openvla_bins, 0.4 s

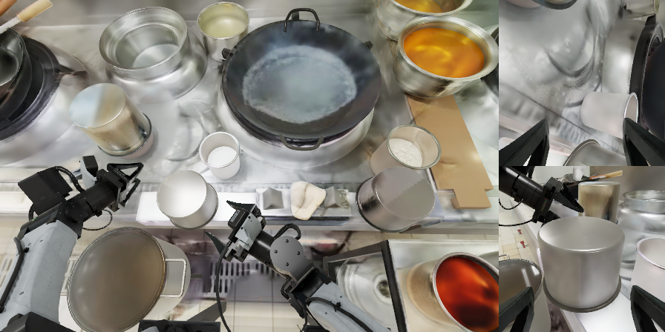R -65 123 542, -83 -42 36, 54 -77 33, 81. L -299 23 622, 41 -45 79, 43 -67 -61, 61. Camera 709, -5 -42 -91

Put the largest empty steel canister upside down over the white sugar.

126 127 129 128 128 128 208 138 139 123 105 168 134 135
